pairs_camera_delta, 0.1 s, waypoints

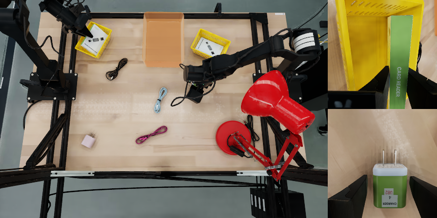R 148 -106 981, -18 12 98, 47 -86 19, 45. L -332 -325 972, 61 44 66, 68 14 -72, 16. Camera 953, 1 -22 -97

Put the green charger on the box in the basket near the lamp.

R: position x=+0 y=+0 z=+1 rotation rx=+0.0 ry=+0.4 rz=-0.1 grip=-13 | L: position x=+3 y=+4 z=+9 rotation rx=-0.1 ry=+0.1 rz=-0.2 grip=-4
